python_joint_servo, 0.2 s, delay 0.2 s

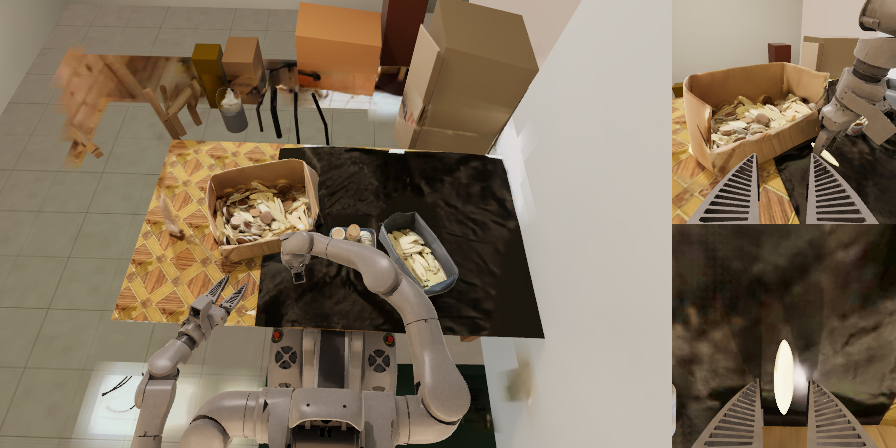R joints 16 10 -118 -56 -20 27 53, 521 142 24, 24 5 -97, -23 97 -1, 54. L joints 137 24 -47 -145 -41 24 -25, 376 326 196, 84 -32 -44, -35 -94 0, 59. Camera 12 -12 1352, 46 1 -89, 3 -100 1
right.servo_j([0.283, 0.171, -2.061, -0.984, -0.344, 0.469, 0.919])
right.gripper.move(0.054)
left.servo_j([2.383, 0.421, -0.817, -2.536, -0.707, 0.423, -0.438])
left.gripper.move(0.059)

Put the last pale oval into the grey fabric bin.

right.servo_j([0.248, 0.152, -2.023, -0.979, -0.391, 0.473, 0.925])
right.gripper.move(0.048)
left.gripper.move(0.060)
